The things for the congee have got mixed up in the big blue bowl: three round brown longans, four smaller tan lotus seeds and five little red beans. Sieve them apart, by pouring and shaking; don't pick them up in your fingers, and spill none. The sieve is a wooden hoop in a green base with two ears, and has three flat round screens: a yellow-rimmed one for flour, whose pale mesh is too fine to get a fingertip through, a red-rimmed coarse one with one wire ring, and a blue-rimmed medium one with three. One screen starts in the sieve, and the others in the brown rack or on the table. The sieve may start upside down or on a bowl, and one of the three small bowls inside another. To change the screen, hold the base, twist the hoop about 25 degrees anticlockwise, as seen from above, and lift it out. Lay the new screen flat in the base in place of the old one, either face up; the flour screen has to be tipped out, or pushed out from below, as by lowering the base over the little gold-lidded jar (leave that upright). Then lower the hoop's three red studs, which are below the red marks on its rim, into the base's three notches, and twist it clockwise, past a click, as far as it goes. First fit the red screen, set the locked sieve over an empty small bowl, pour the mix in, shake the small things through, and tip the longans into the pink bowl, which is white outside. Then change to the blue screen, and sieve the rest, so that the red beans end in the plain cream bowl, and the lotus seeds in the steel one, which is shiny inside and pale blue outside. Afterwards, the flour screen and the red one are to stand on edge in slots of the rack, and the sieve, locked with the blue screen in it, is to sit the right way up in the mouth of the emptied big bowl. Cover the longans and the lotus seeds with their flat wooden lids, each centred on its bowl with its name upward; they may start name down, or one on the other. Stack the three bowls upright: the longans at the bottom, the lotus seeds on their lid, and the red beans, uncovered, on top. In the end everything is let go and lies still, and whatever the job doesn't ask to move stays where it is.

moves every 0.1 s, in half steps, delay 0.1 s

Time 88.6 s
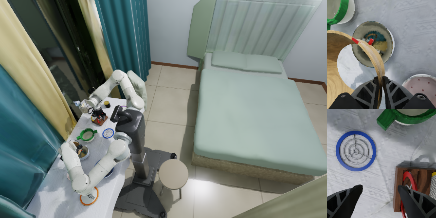C551 R350849500498600493407501538054e410743533 L318844401479595523564531429003e382776324

R487484525
R487490523504502500500
R487496523504504498500
R489498521
R491500518502502500500
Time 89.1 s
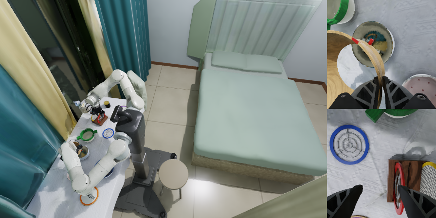C551 R346847505498600496408500540054e410742532 L318844401479595523564531429003e382776324

R493500516504502500500
R495500514
R495500514
R495502514502502498500
R497502512
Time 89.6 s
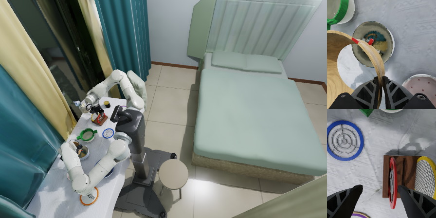C551 R344846509498600497409500541054e409742531 L318844401479595523564531429003e382776324

R496502510
R496500508
R496500508502502498500
R498500508
R498502508
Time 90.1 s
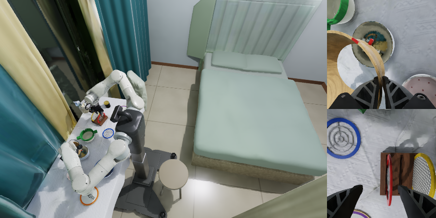C551 R343846511499600498409500541054e408742531 L318844401479595523564531429003e382776324

R498502508
R498502508
R498500508502502500500
R498500508
R496500508
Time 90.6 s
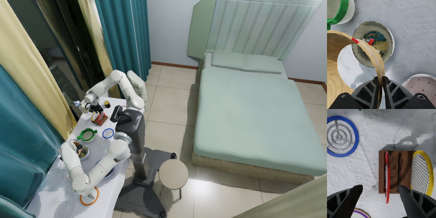C551 R343846513499600499409500542054e408742530 L318844401479595523564531429003e382776324

R496500508
R496502508502500498500
R498502506
hold
hold
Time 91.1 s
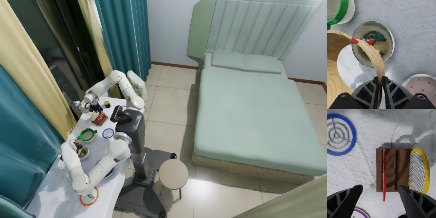C551 R342846514500600500409500542054e407742530 L318844401479595523564531429003e382776324

hold
hold
R500508502500500500469
R498514502500500500469
R498518502500500500481
R496516502
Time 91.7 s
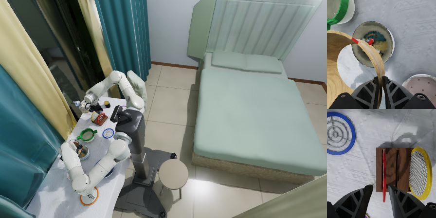C551 R342848515500600500409500542024e406743530 L318844401479595523564531429003e382776324

R496514500
R496512500
R496510498
R496508498
R496508498
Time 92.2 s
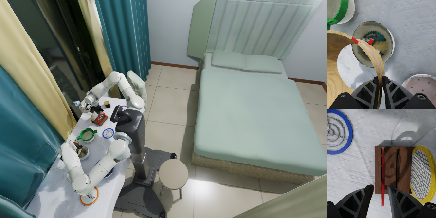C551 R341851515500600500409500542023e405744530 L318844401479595523564531429003e382776324

R496508498
R496506498
R496506498
R496506498
R496506498
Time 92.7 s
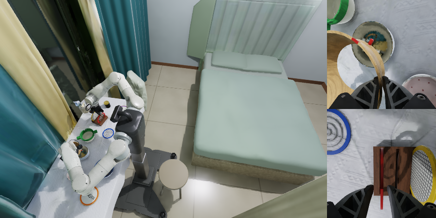C551 R341854516500600500409500542023e404746529 L318844401479595523564531429003e382776324

R496504498
R496506498
R496506498
R498506498
R496506498
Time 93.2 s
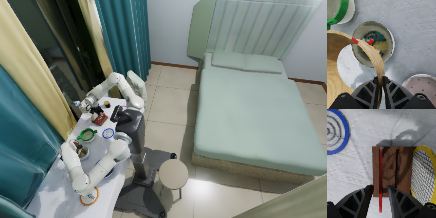C551 R340855516500600500409500542023e403747529 L318844401479595523564531429003e382776324

R496504498
R498502498
R498500496
R498498496
R498498496
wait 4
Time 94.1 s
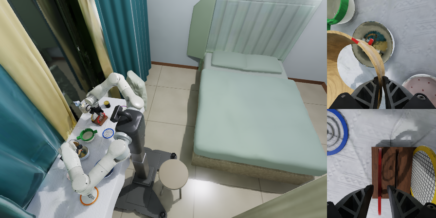C551 R340856516500600500409500542023e403747529 L318844401479595523564531429003e382776324

hold
hold
R500500500500500500478
R500500500500500500478
R500500500500500500490
hold
